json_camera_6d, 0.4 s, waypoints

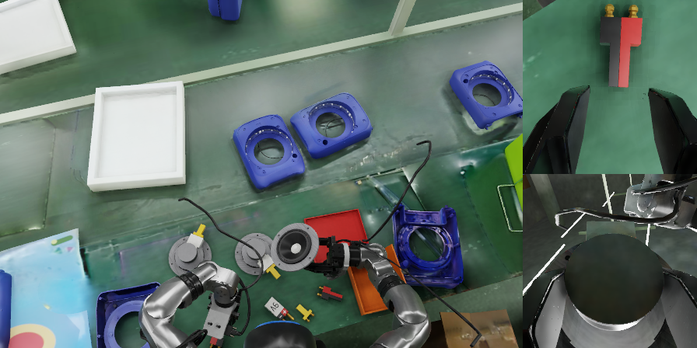R 100 192 990, -100 -5 -4, -1 80 -60, 52. L -100 374 1056, -13 75 65, -95 -27 13, 37. Camera 1167, 0 -42 -91
{"right": {"position": [0.100, 0.192, 0.990], "rotation": [-0.060, 0.602, 0.797, -0.013, 0.798, -0.603], "gripper": 0.052}, "left": {"position": [-0.100, 0.374, 1.056], "rotation": [-0.272, 0.608, -0.746, -0.954, -0.272, 0.127], "gripper": 0.037}}

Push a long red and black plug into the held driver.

{"right": {"position": [0.100, 0.192, 0.990], "rotation": [-0.060, 0.600, 0.797, -0.013, 0.798, -0.602], "gripper": 0.011}, "left": {"position": [-0.104, 0.405, 1.082], "rotation": [-0.270, 0.605, -0.750, -0.954, -0.271, 0.125], "gripper": 0.036}}
